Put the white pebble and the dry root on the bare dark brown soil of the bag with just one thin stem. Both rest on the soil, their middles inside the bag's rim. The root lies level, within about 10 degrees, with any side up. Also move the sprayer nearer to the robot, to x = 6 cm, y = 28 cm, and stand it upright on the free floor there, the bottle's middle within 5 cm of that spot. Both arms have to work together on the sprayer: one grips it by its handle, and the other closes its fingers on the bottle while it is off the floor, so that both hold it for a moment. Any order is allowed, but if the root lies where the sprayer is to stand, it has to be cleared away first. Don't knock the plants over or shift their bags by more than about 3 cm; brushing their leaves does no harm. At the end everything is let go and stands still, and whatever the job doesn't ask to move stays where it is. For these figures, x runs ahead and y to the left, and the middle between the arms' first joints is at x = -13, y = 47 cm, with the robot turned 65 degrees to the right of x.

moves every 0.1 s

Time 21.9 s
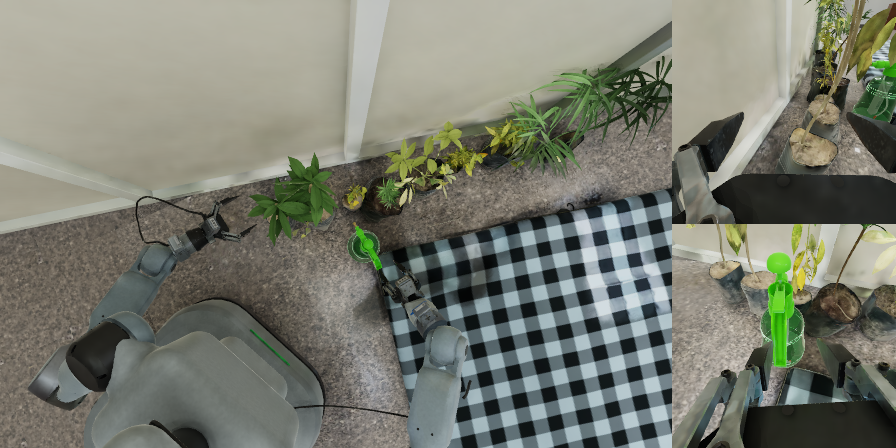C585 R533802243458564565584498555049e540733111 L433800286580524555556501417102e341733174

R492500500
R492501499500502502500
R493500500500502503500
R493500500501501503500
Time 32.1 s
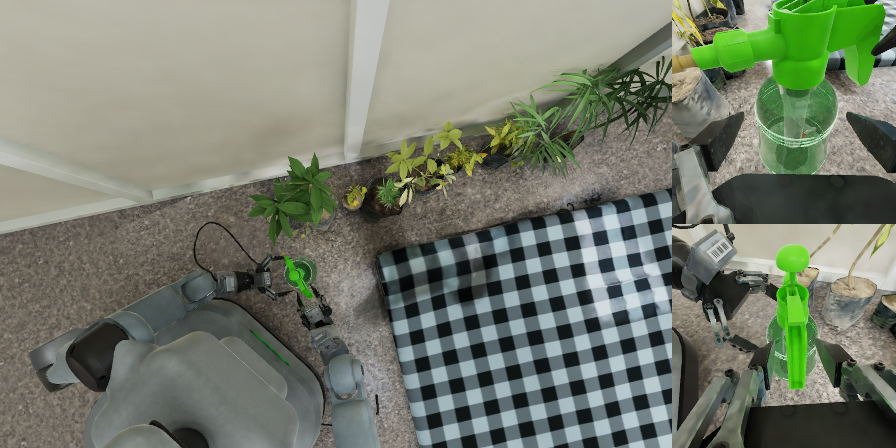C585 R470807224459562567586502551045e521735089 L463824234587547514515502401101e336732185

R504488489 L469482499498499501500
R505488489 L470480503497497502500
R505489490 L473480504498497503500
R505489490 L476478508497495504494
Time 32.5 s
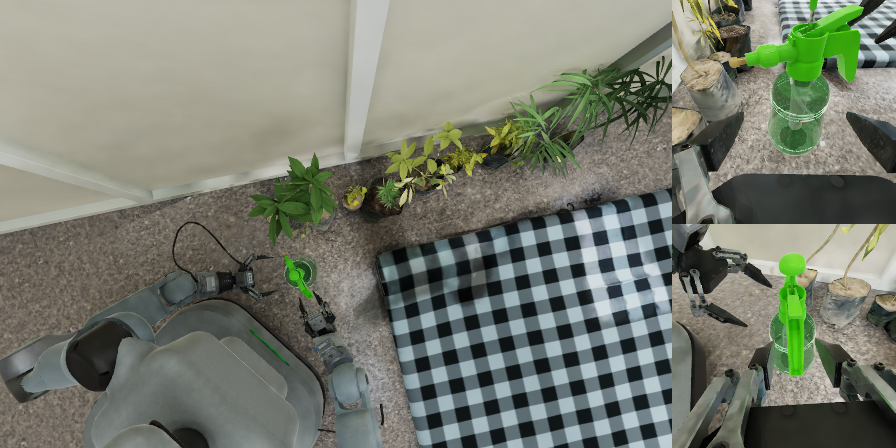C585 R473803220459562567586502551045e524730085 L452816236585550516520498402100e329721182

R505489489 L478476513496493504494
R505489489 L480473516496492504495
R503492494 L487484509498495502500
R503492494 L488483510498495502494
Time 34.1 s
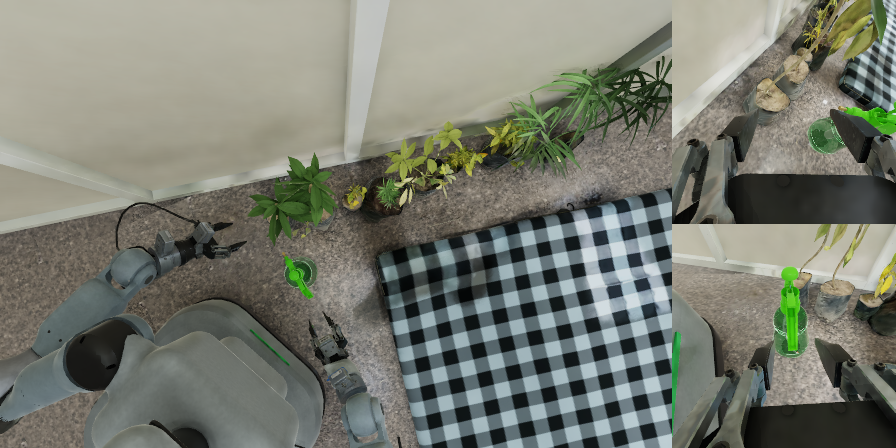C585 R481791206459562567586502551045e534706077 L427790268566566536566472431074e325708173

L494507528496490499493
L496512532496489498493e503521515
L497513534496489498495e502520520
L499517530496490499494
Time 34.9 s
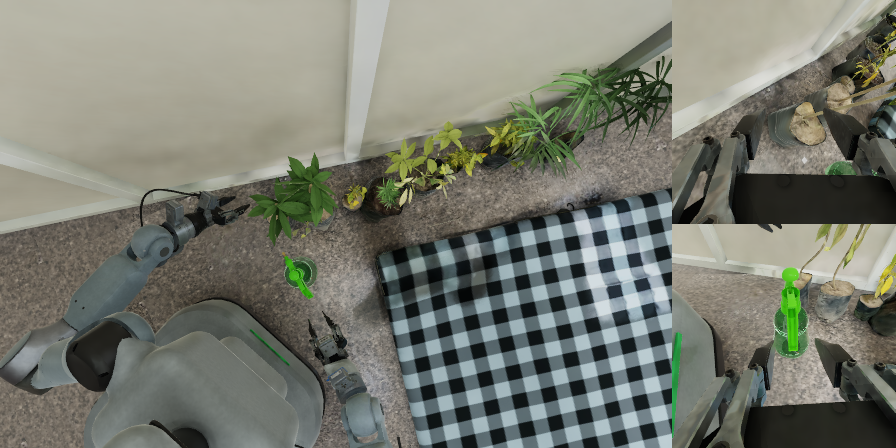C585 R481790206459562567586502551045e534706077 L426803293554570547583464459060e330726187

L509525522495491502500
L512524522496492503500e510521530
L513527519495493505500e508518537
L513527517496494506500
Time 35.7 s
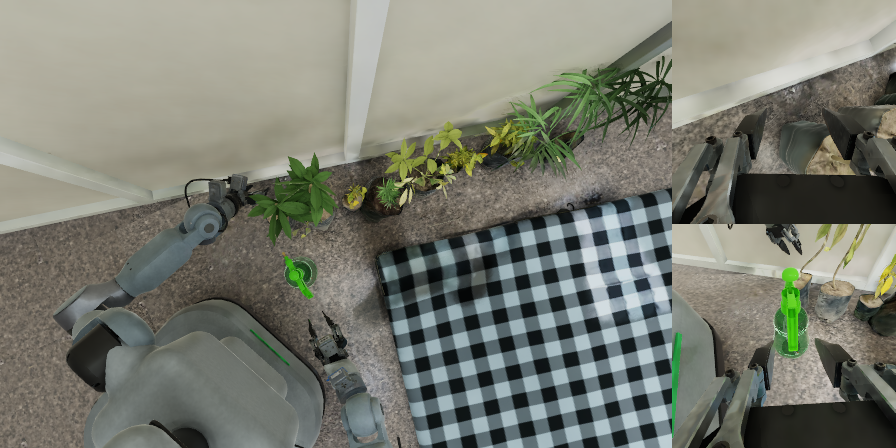C585 R481790206459562567586502551045e534706077 L435825307530584545595476481059e345745211

L514518506497499505500
L513527510496497510500e525514533
L521530511495497510500e532515541
L513518509497499506500
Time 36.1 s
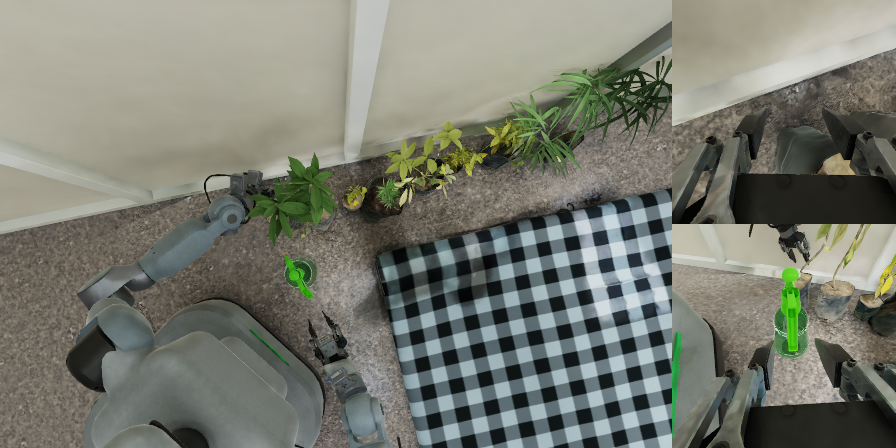C585 R481790206459562567586502551045e534706077 L440834311519589542598486485059e355750222

L512520507496498507500
L513527508495497510500e531508532
L519526509496498508500e531504537
L509519511498499508500
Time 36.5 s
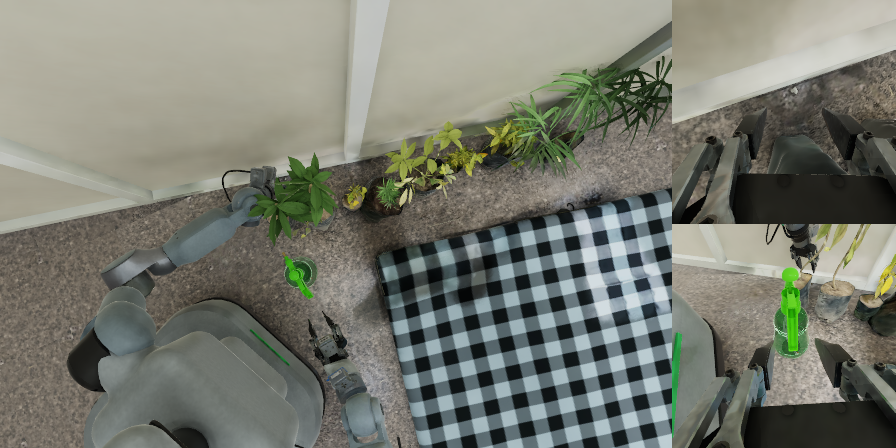C585 R481790206459562567586502551045e534706077 L445844314507593537599497490059e365753232

L505518506498499504500
L504517504e506495518
L500516504499500502500e501493520
L499512505
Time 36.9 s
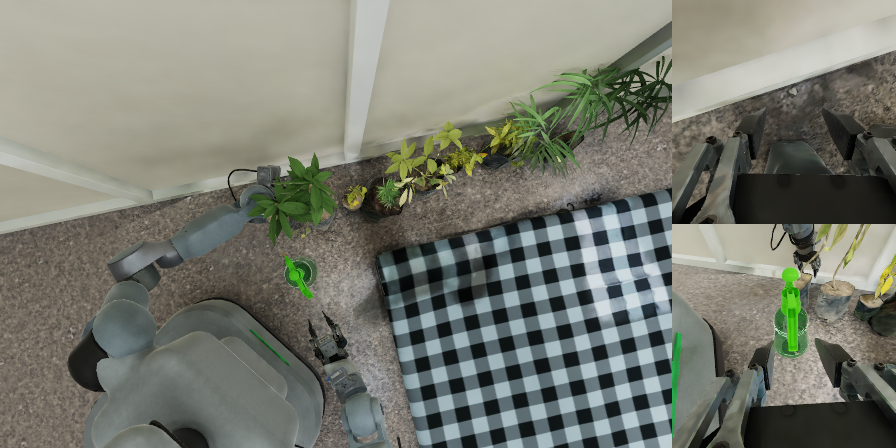C585 R481790206459562567586502551045e534706077 L447849315505593535600499490059e369753237

L500500500500500500500
L500500500500500500500
hold
L500502500
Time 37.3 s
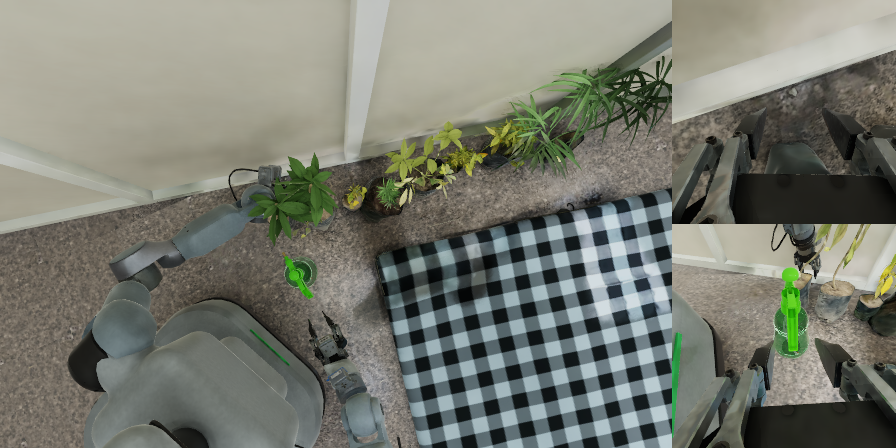C585 R481790206459562567586502551045e534706077 L447849315504593535599499490059e370753237

hold
hold
L501503502502502501477
L501506503503504501477
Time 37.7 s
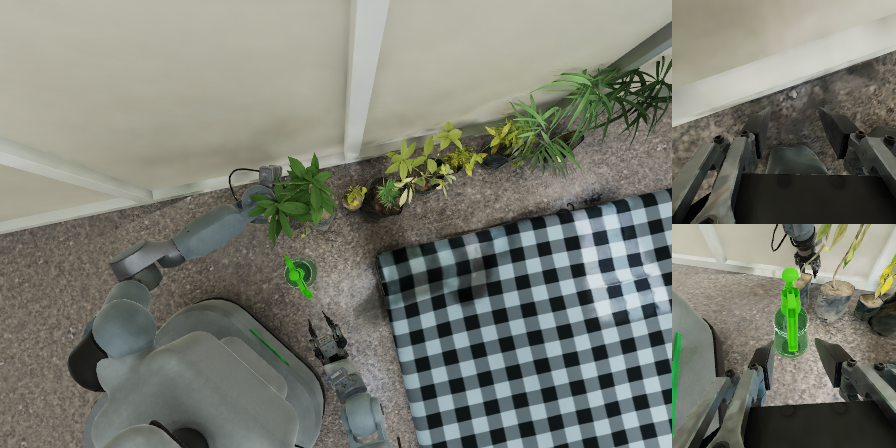C585 R481790206459562567586502551045e534706077 L447850315505593537599500488046e370753237

L501507501502504501485
L499506502503504502479e494492514
L501506503504505501482e493491515
L500506503503505501488
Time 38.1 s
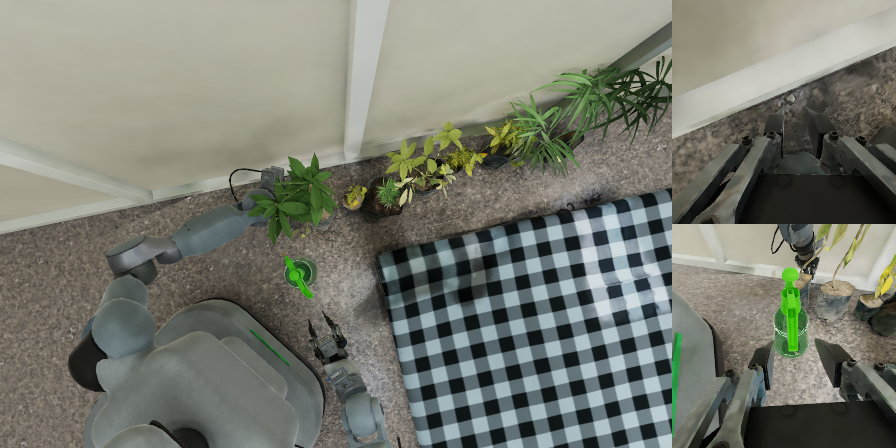C585 R481790206459562567586502551045e534706077 L448852316506591541598502482021e368751241

L499507502503504501500
L500506504504504501500
L499507503503504502500
L499507503503504501500e499495509
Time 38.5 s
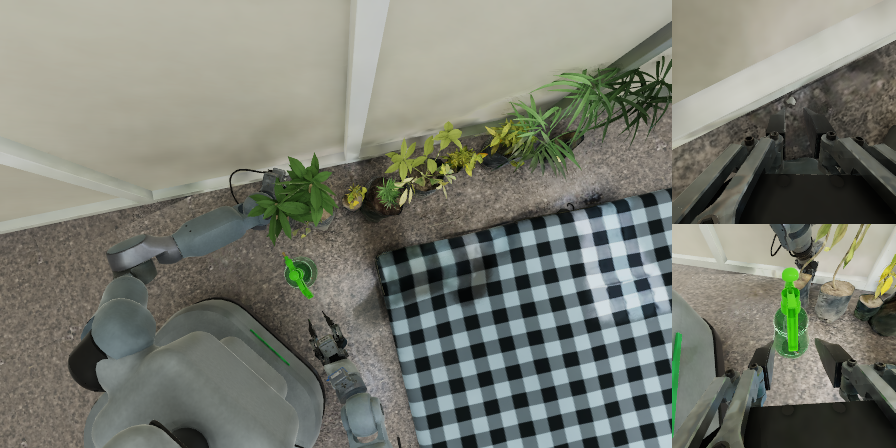C585 R481790206459561567586502551045e534706077 L448854318507589545597504476019e368750242

L500507505503504501500e499495509
L499507504503504501500
L500505502502502500500
L498506502502502501500
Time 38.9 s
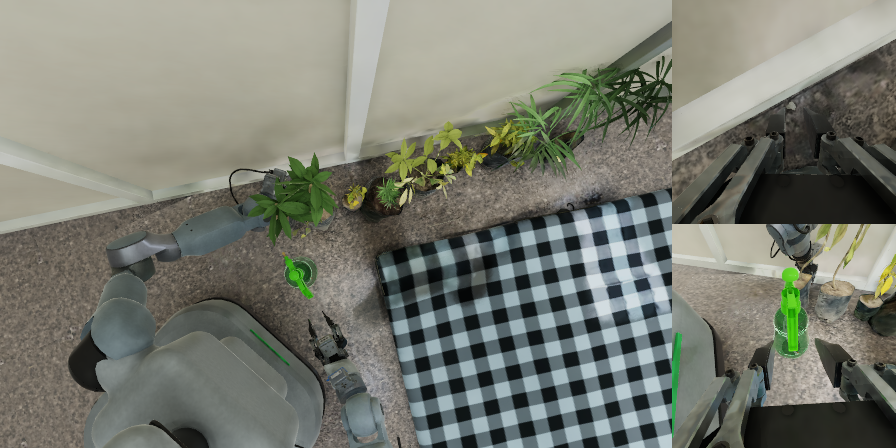C585 R481790206459561567586502551045e534706077 L448857319508587548596506472019e368749244

L499506504503503501500
L500507504503504501500
L500506502502503500500
L499503501
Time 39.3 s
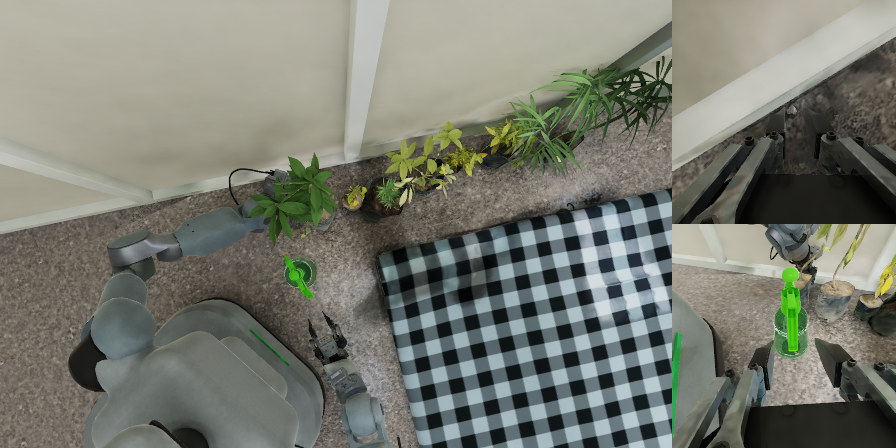C585 R481790206459561567586502551045e534706077 L449858320510585551595507469019e368749244

L498501501
L498501500
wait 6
L499502501
L498504501
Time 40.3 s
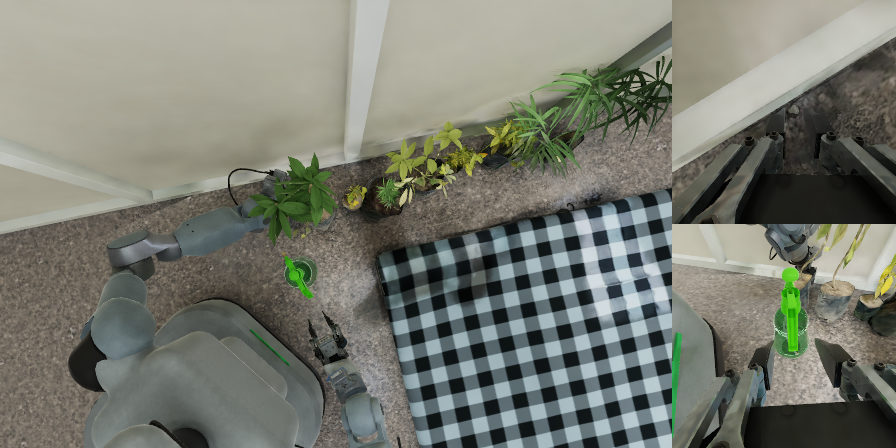C585 R481790206459561567586502551045e534706077 L448859321510585551595508468019e368749244

L499506501
L501505500
L502504500
L502502500
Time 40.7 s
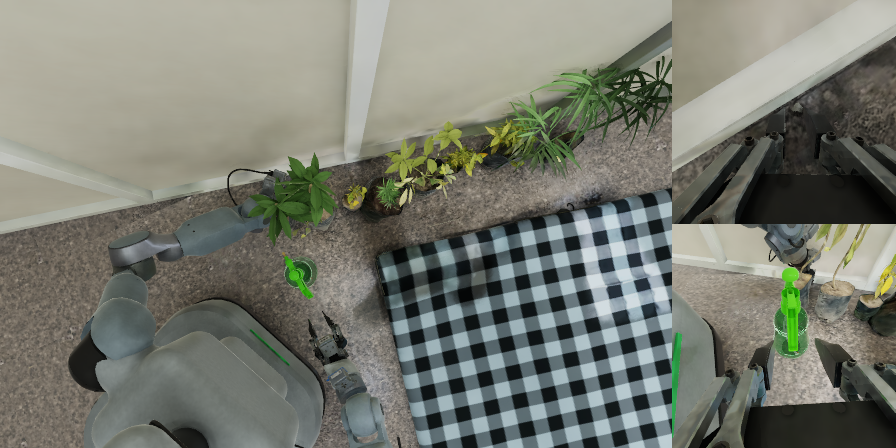C585 R481790206459561567586502551045e534706077 L447861321510585551595508469019e368749244

L502502500
L503502500
L500500500
L500500500
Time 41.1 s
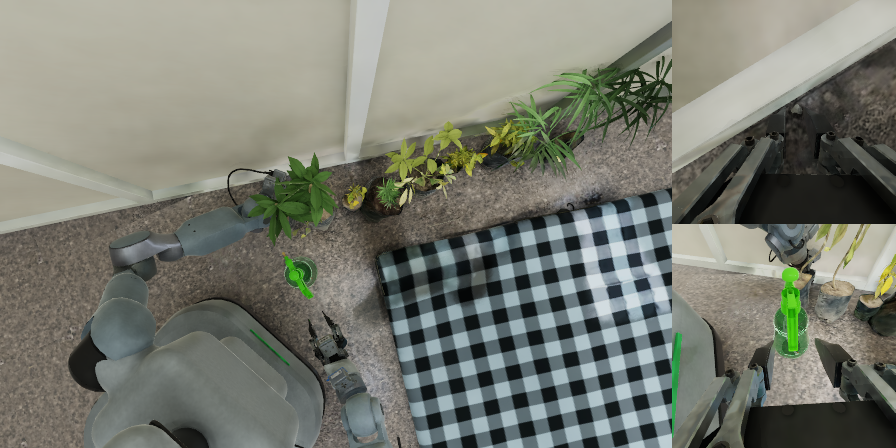C585 R481790206459561567586502551045e534706077 L447862321510585551595508468019e369749244

hold
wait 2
L502500499500500500488
L503501499500500500488
L502500499500500500494
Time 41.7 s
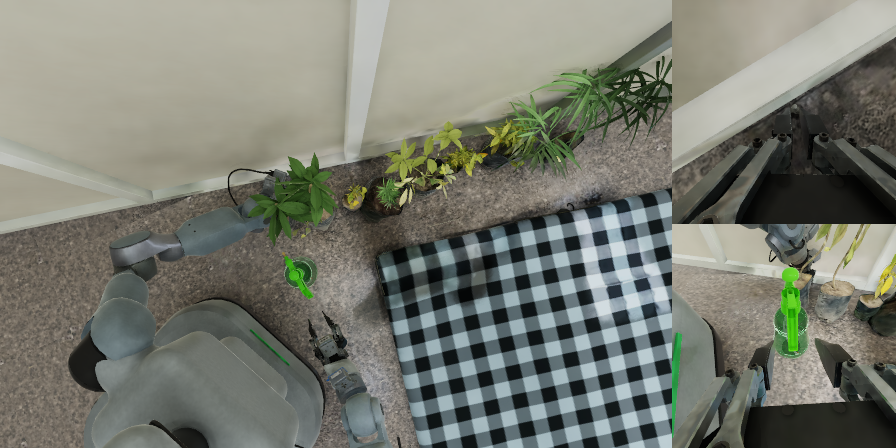C585 R481790206459561567586502551045e534706077 L448862321510585551595508468010e369749244

L501500500
L500499500
L500498499
L501492498
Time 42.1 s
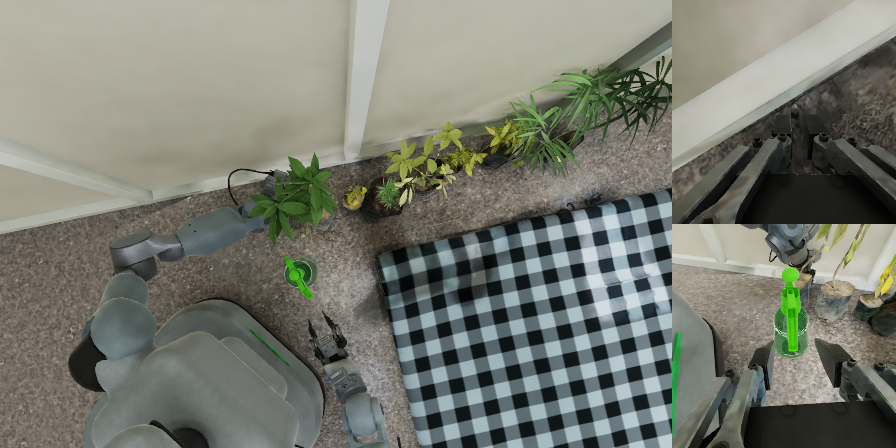C585 R481790206459561567586502551045e534706077 L448861321510585551595508468010e369749244

L501487497499499500500
L500481493496495499500
L499477489493493498500
L499474489493494497500
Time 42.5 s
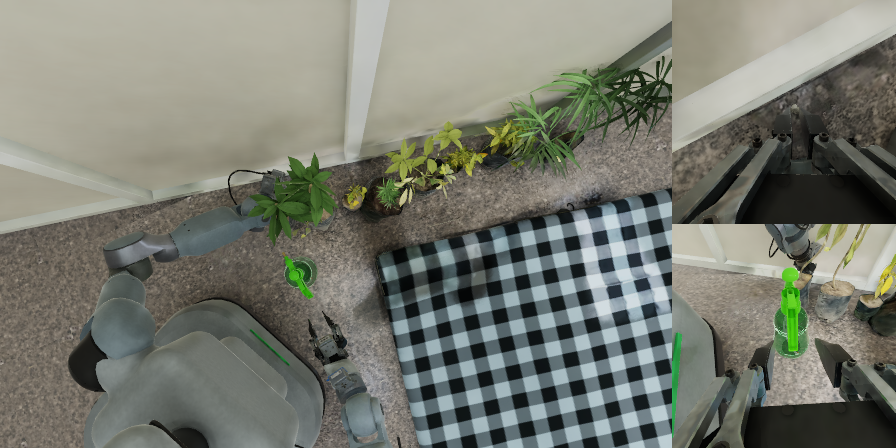C585 R481790206459561567586502551045e534706077 L447854316508589545597504475010e366748243

L497472491495495496500
L498483495498498497500
L500494499
hold
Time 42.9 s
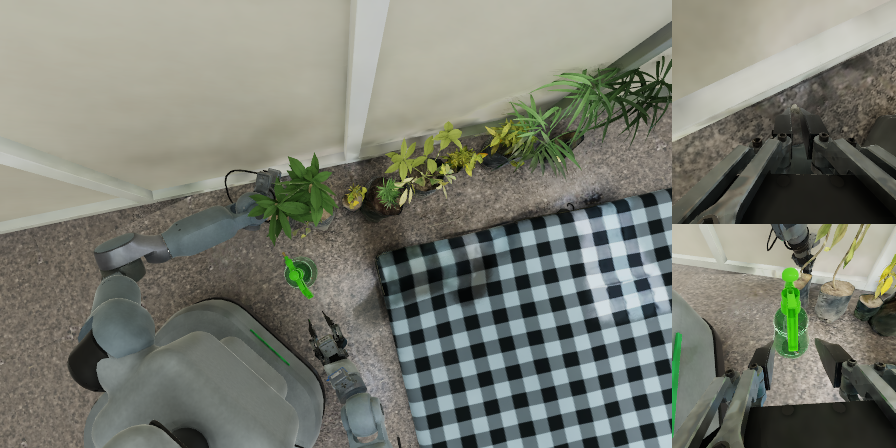C585 R481790206459561567586502551045e534706077 L446849315509590542597500478010e360746242

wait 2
L490480492503504495500
L481461483506509489500
L478456475508510490500
L486457468507510491500
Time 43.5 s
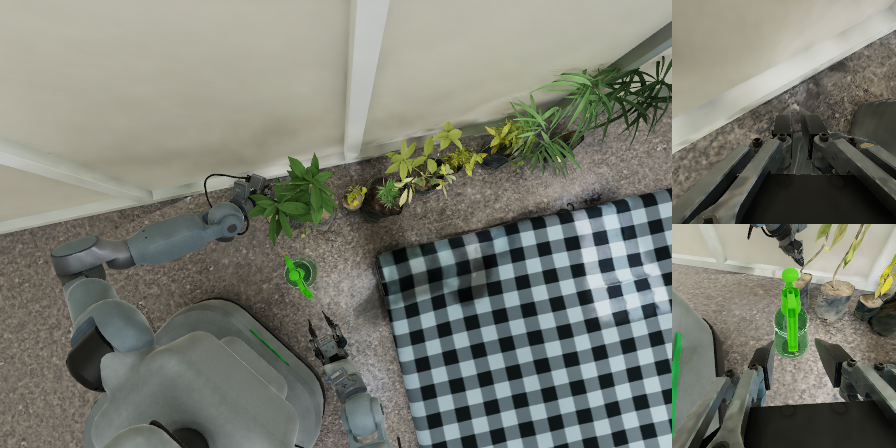C585 R481790206459561567586502551045e534706077 L440834309525584548594491467010e342734240

L496460462506510494500
L498461461507508498500
L507463455507507499500e481482488
L510465454507506500500e487490486
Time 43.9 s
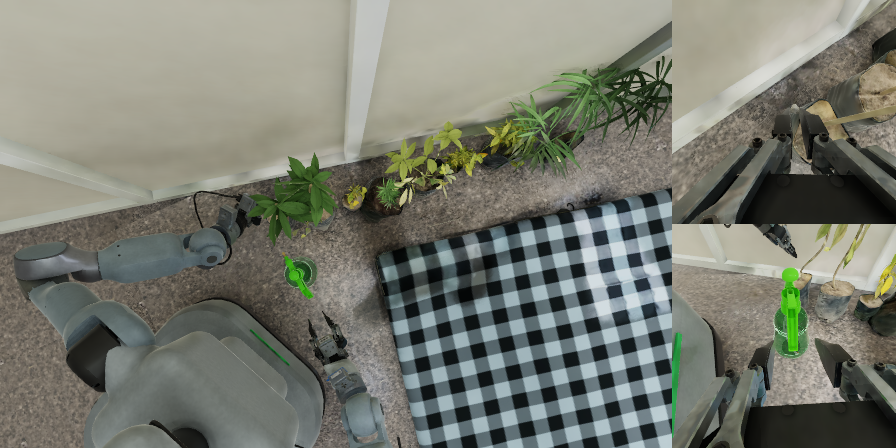C585 R481790206459561567586502551045e534706077 L440818294533577555589494455010e331723236

L517469456506505500500
L523472459505506500500
L527477467504505500500
L528482474503504501500
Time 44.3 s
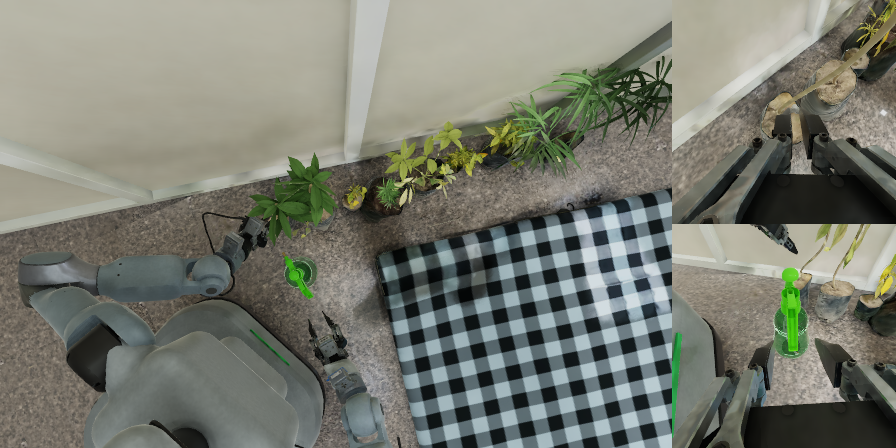C585 R481790206459561567586502551045e534706077 L448808279536573558586499448010e332726232

L526485481502504500500
L529487485502504500500
L531490488502503501500e522529489
L535490488502503501500e526531490
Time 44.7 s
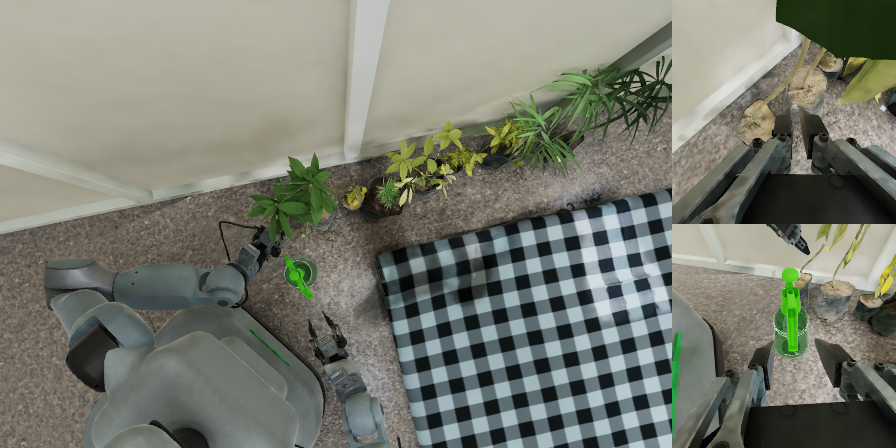C585 R481790206459561567586502551045e534706077 L460804273537572558583502444010e339736229

L535492491502503501500
L537495494502504501500
L535497496501503501500
L536499499501503500500
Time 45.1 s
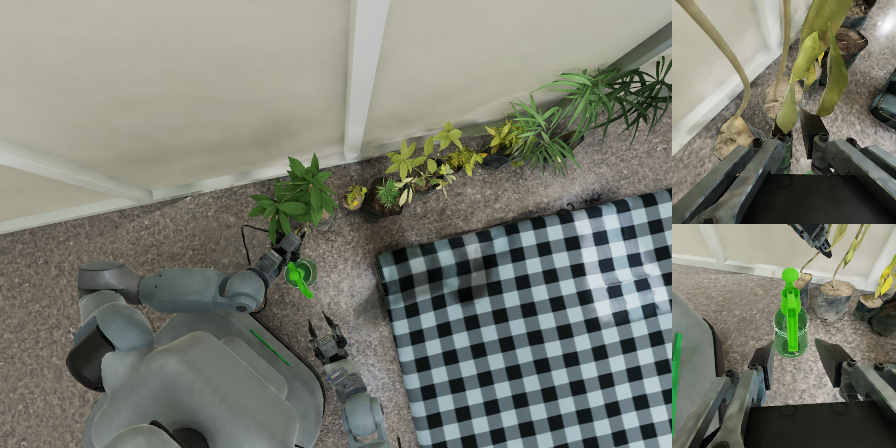C585 R481790206459561567586502551045e534706077 L475802270539572557579505440010e352746228

L537502502e534517513
L534504503501502501500e533513517
L534506506501503501500
L534509508
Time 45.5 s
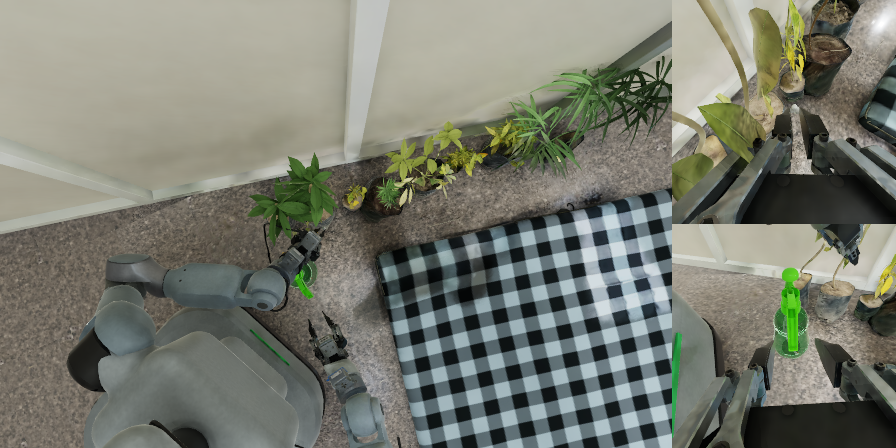C585 R481790206459561567586502551045e534706077 L489803272541571557577506437010e365752233

L534511510500502500500
L534511510e531504521
L532512512500501501500e531501524
L533511513501502501500
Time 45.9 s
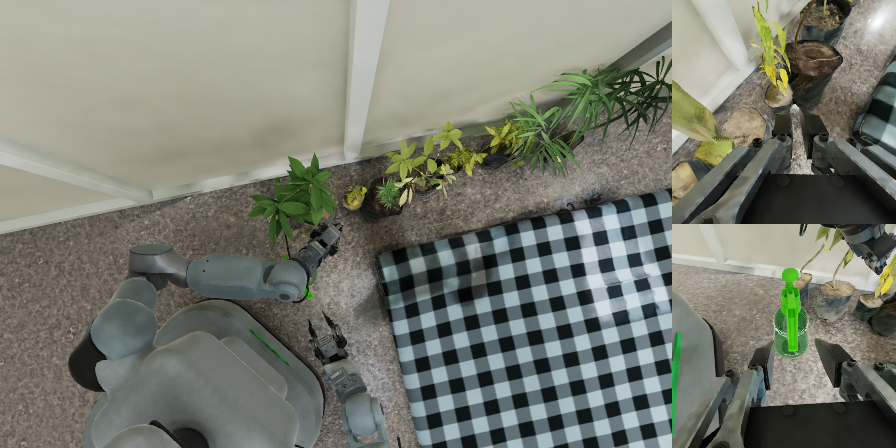C585 R481790206459561567586502551045e534706077 L503808275542572555576505435010e377754239

L521508508
L520509509500501500500
L528512510e525497517
L532513513500501500500e530496520
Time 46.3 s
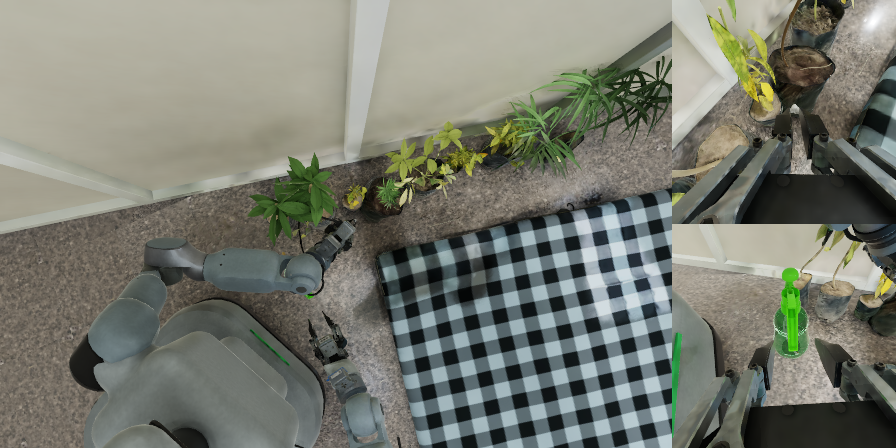C585 R481790206459561567586502551045e534706077 L513812279544572554574505433010e386755243

L519508510
L518511510500501499500
L524517511
L527519516501501499500
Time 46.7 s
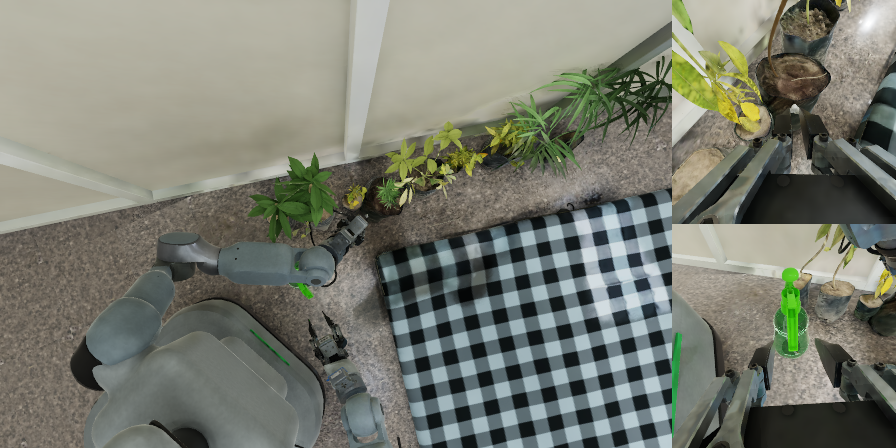C585 R481790206459561567586502551045e534706077 L523817283546571553573503432010e394754247

L516512510e515495510
L514515511500500499500e514495510
L521519514501501498500
L520522517
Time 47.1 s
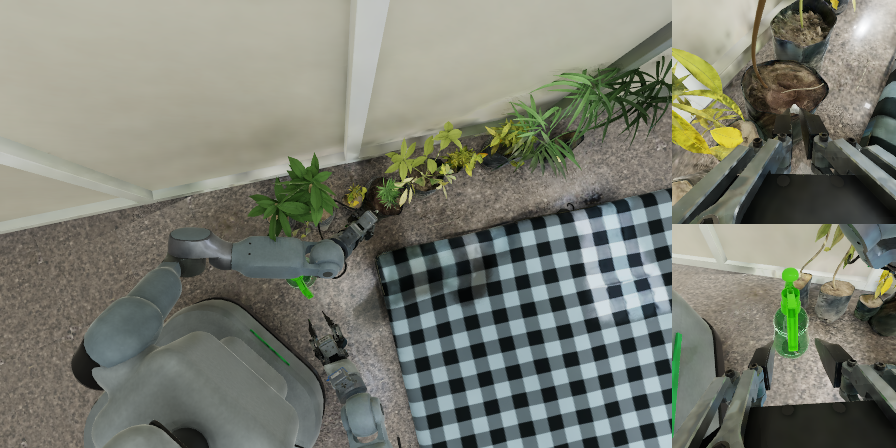C585 R481790206459561567586502551045e534706077 L531824287549570552572502431010e401753249

L512516511
L509514510500500500500
L510514508
L507513510
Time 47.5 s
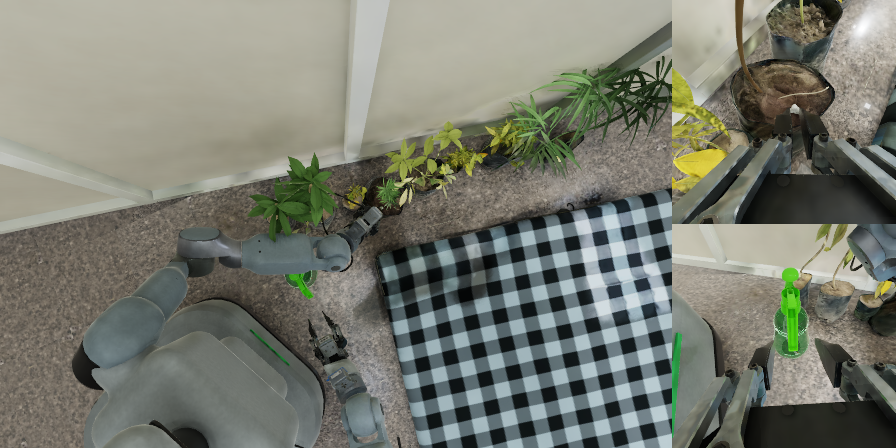C585 R481790206459561567586502551045e534706077 L535830290549570552572501430010e407752249

L506511507
L505508506
L504507505
L503503504
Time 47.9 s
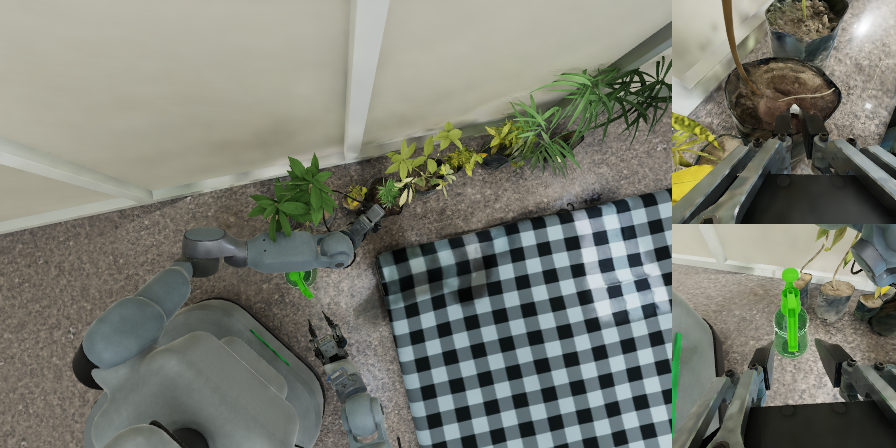C585 R481790206459561567586502551045e534706077 L536833292549570552572502431010e410752249

L503504503e504496506
L504505503e506495507
L504505504
L503505504
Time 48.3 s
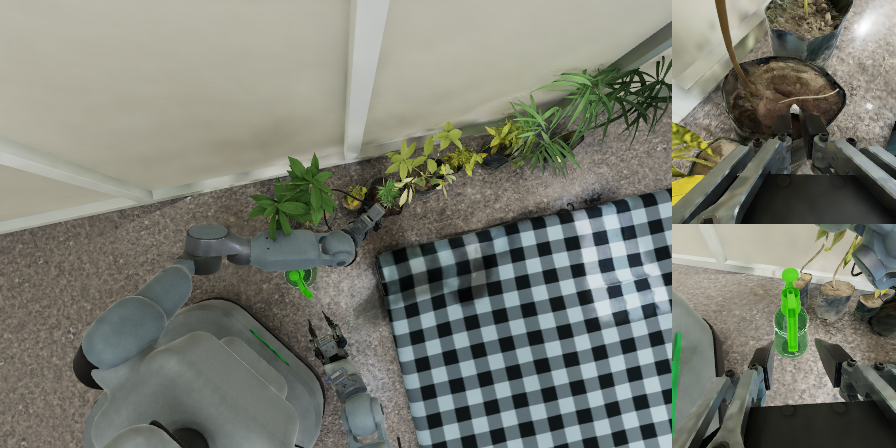C585 R481790206459561567586502551045e534706077 L537835294549570552572502431010e412751251

L503502501
hold
hold
hold
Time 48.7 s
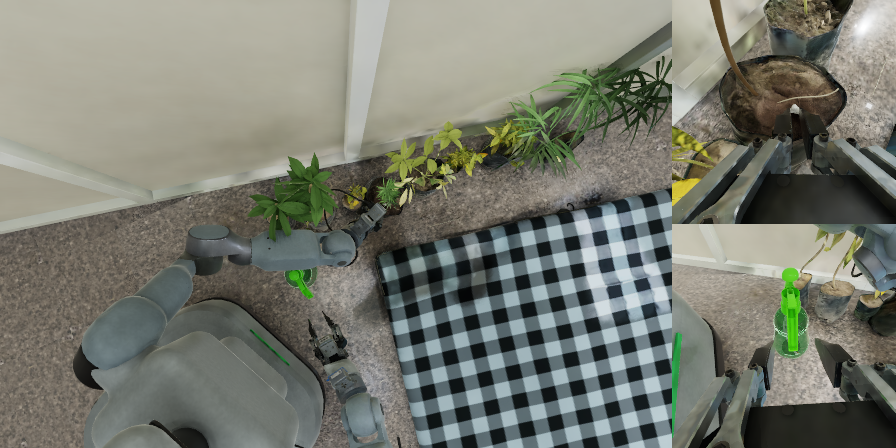C585 R481790206459561567586502551045e534706077 L538836294549570552572502431010e413751251

L501499501500500499517
L500500501500500499517
L499501501500500500512
L499501501
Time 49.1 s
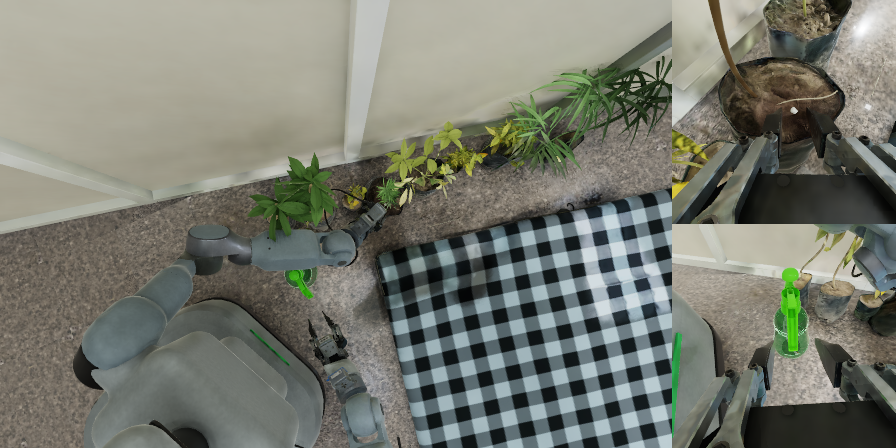C585 R481790206459561567586502551045e534706077 L538835294549570552572501431026e412751251

hold
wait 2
L493487493
L486473487
L484467478
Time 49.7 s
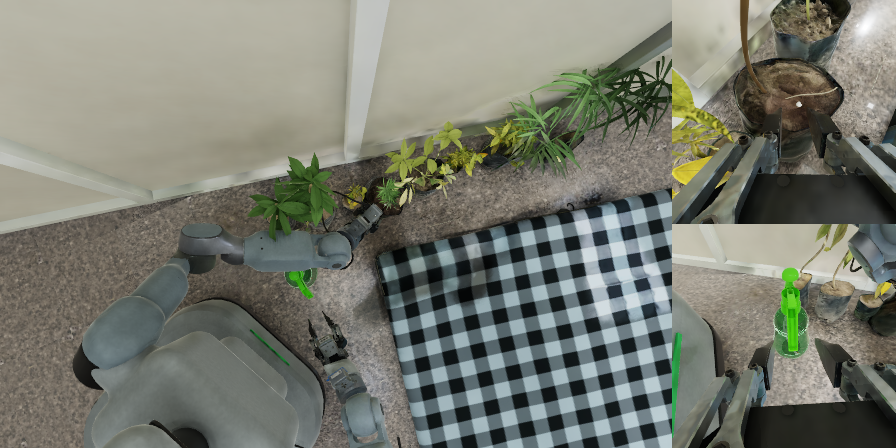C585 R481790206459561567586502551045e534706077 L533829291548570553572503431026e407751252

L483466474
L480466472
L480464473
L488458480
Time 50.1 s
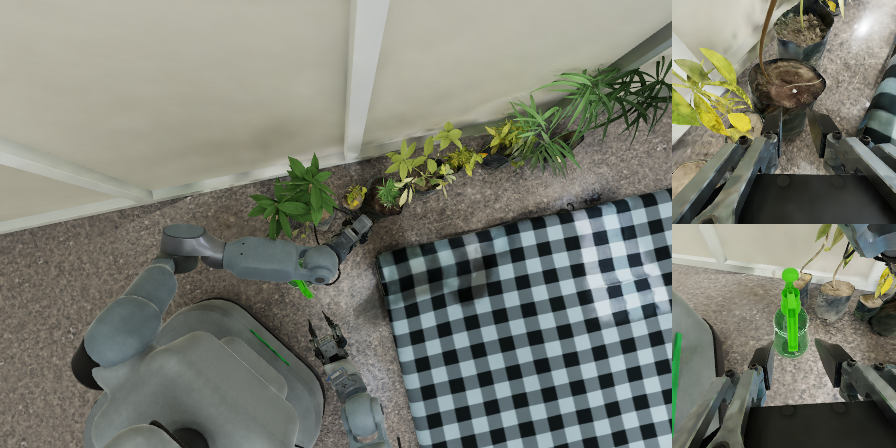C585 R481790206459561567586502551045e534706077 L525816282548570553572503431026e396751252

L495454487
L500468496
L502488498
hold
